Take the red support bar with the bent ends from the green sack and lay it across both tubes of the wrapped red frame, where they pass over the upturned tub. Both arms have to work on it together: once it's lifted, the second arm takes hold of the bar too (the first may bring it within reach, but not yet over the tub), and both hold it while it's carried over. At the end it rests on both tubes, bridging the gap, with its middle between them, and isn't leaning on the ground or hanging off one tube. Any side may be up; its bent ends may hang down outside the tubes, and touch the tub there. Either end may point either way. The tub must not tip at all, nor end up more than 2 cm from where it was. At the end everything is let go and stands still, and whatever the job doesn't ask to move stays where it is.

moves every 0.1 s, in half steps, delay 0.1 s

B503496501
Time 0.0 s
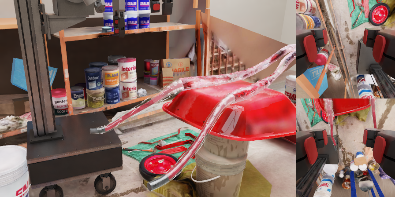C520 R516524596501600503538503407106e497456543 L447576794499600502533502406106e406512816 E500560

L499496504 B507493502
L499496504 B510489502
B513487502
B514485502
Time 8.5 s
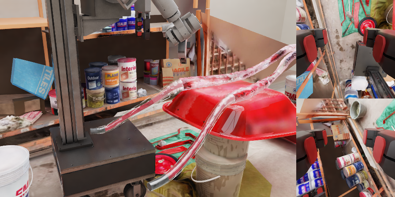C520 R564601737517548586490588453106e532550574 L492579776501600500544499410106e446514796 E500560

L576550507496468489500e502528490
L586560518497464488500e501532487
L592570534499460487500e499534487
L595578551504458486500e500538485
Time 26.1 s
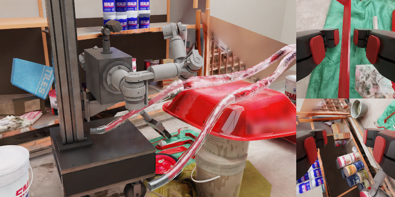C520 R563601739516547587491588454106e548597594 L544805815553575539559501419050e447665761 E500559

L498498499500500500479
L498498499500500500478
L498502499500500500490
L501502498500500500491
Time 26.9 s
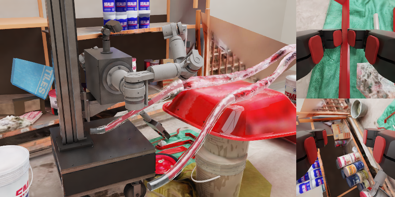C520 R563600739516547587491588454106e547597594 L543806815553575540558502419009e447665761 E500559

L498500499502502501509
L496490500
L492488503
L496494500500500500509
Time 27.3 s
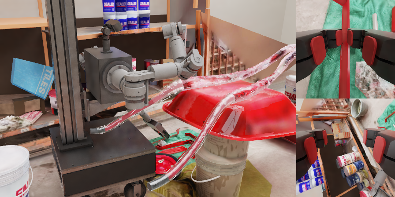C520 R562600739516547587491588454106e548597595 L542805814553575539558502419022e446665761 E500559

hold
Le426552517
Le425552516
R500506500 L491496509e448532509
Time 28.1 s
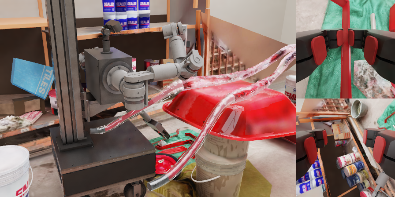C520 R563600739516547587491588454106e547597594 L543805813554575539557501418017e437671763 E500560

L500500500500500500505
hold
hold
hold
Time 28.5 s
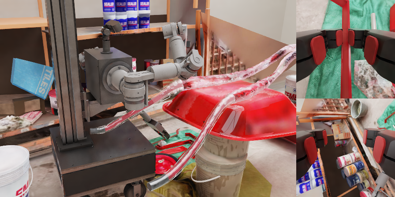C520 R563600739516547587491588454106e547597594 L542805813554575539557502418018e437671763 E500560

hold
hold
hold
hold
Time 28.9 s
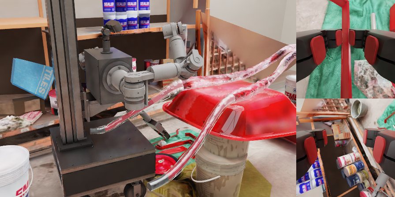C520 R563600739516547587491588454106e547597594 L543805813554575539557502418021e436671763 E500560

L500498500500500500532
L500494500500500500533
L492486490498496499506
L483480479499490497500
L482494487498492499500
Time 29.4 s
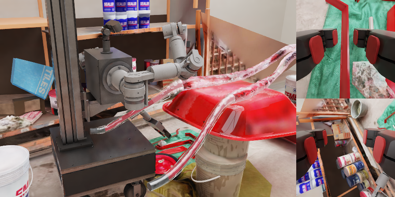C520 R563600739516547587491588454106e547597594 L543801812554574540559501419051e433672764 E500560

L491504496
L499502497500500500507
hold
hold
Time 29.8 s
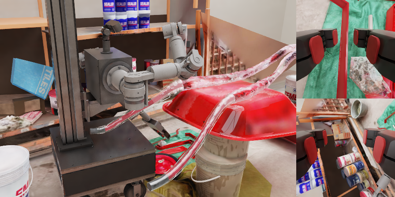C520 R563600739516547587491588454106e547597594 L541801810553575540560500420052e430674763 E500560

hold
hold
hold
hold
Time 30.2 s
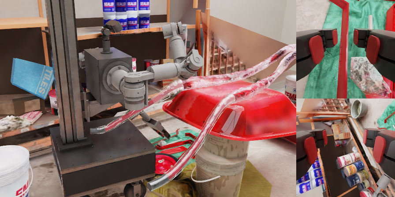C520 R563600739516547587491588454106e547597594 L541801811553574540560500420052e430674763 E500560

hold
hold
hold
hold
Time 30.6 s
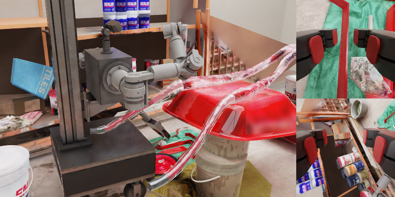C520 R563600739516547587491588454106e547597594 L541801811553574541560500420053e430674763 E500560

hold
L500500500500500500505
L499500502500500500505
hold
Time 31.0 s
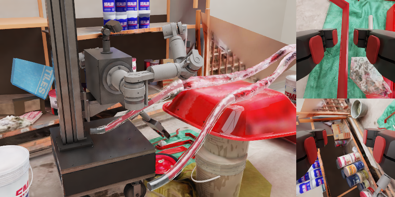C520 R563600739516547587491588454106e547597594 L541801811553574541560501420053e430674763 E500560

hold
L501502498500500500505
L500502500500500500506
hold
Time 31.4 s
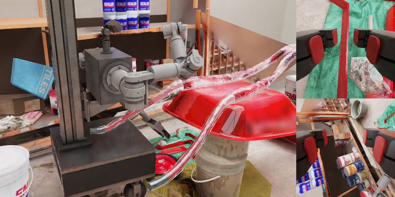C520 R563600739516547587491588454106e547597594 L541801811553574541560500420053e430674763 E500560

hold
hold
L501500498500500500506
hold
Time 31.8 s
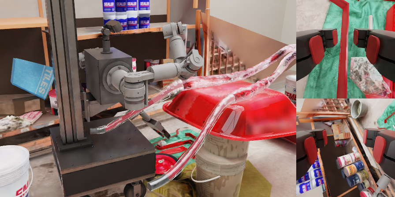C520 R563600739516547587491588454106e547597594 L541801811553574541560500420054e430674763 E500560

hold
hold
L500500500500500500507
hold
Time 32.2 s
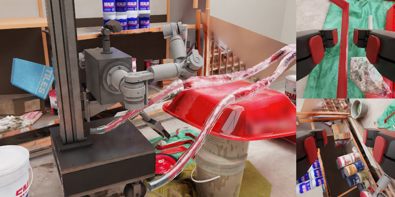C520 R563600739516547587491588454106e547597594 L541801811553574541560500420053e430674763 E500560

hold
hold
L500500500500500500505
hold
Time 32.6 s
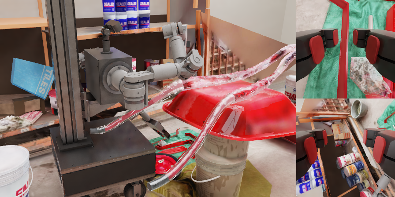C520 R563600739516547587491588454106e547597594 L541801811553574541560500420052e430674763 E500560

hold
hold
L500502500500500500505
L502500501500500500505
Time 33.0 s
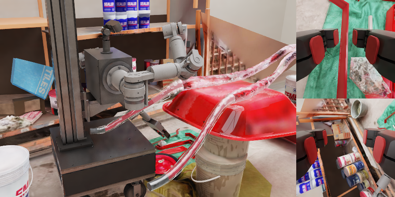C520 R563600739516547587491588454106e547597594 L541801811553574541560500420051e430674763 E500560

hold
hold
L500502500500500500505
L500500500500500500506
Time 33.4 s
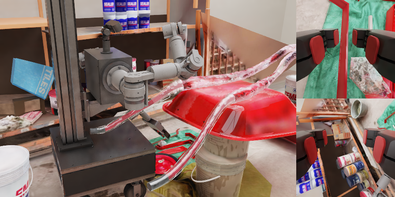C520 R563600739516547587491588454106e547597594 L541801811553574541560500420050e430674763 E500560

hold
hold
hold
L500502500500500500505
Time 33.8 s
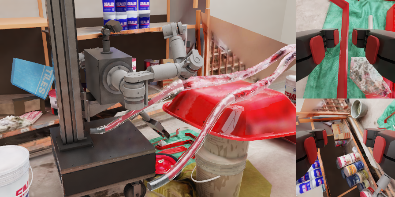C520 R563600739516547587491588454106e547597594 L541801811553575541560500420050e430674763 E500560

hold
hold
hold
L500500500500500500506
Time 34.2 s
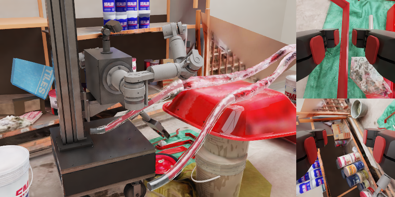C520 R563600739516547587491588454106e547597594 L541801811553575541561500420049e430674763 E500560

hold
hold
hold
L500500500500500500505
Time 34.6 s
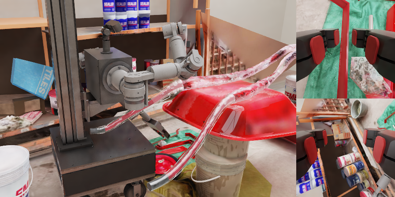C520 R563600739516547587491588454106e547597594 L541801811553575541561500420049e430674763 E500560

hold
hold
hold
L500500500500500500507
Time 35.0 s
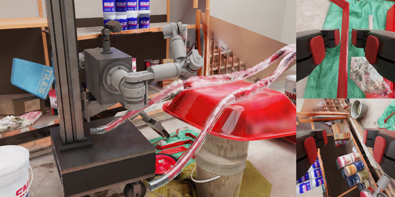C520 R563600739516547587491588454106e547597594 L541801811553575541560500420047e430674763 E500560

hold
hold
hold
L499500502500500500505
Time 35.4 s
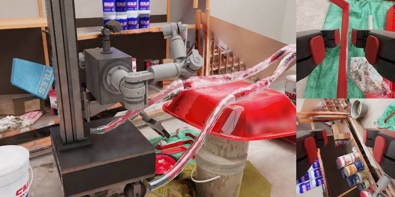C520 R563600739516547587491588454106e547597594 L541801811553574541560500420046e430674763 E500560

L500502500
hold
hold
L500500500500500500505
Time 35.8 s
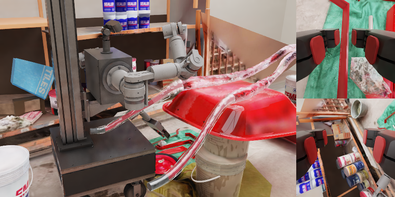C520 R563600739516547587491588454106e547597594 L541801811553574541561500420045e430674763 E500560

L500500500500500500505
hold
L500502500
L498504499500500500505
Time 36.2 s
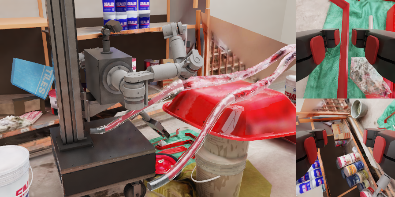C520 R563600739516547587491588454106e547597594 L541801811553574541561500420044e430674763 E500560

L498504499500500500506
L497506501
L497506501
L498504499
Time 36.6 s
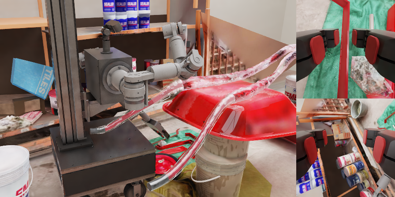C520 R563600739516547587491588454106e547597594 L540802811553575541561500420044e430674763 E500560

L499502497497500501506
L498502499
L496504500
L498504499
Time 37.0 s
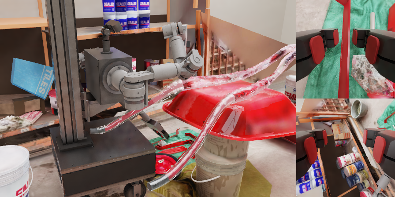C520 R563600739516547587491588454106e547597594 L539803811552575540561500421045e430674763 E500560

L500506500501500498507
L500506500
L500504500
L503504499
